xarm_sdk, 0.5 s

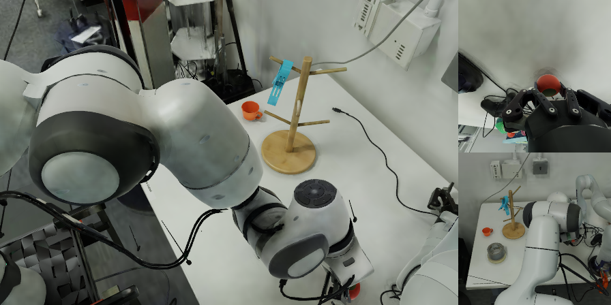R 653 -294 34, 25 -30 -92, 78 63 1, 54. Camera 288 -407 865, 29 55 -78, 88 -47 0
arm.set_servo_cartesian([652.8, -293.6, 34.0, 179.6, 23.3, 128.8])
arm.set_gripper_position(528)

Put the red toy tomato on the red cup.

arm.set_servo_cartesian([637.2, -203.2, 90.1, 179.0, 22.7, 130.6])
arm.set_gripper_position(130)
